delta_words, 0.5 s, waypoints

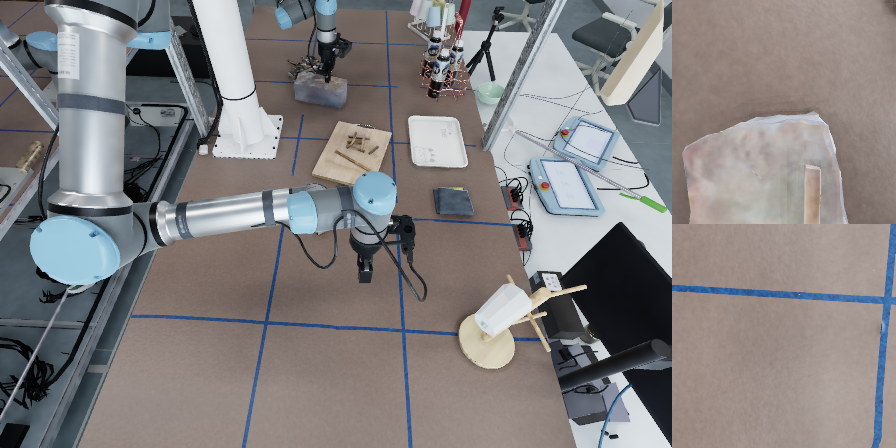R 68 766 422, -1 100 10, 0 10 -100, 88. L -33 867 1383, 0 100 0, -45 0 -89, 9. Camera 990, 0 82 57, 100 0 0

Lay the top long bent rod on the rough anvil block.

L right 1 down 14 near 1 tipaway 0 open 14
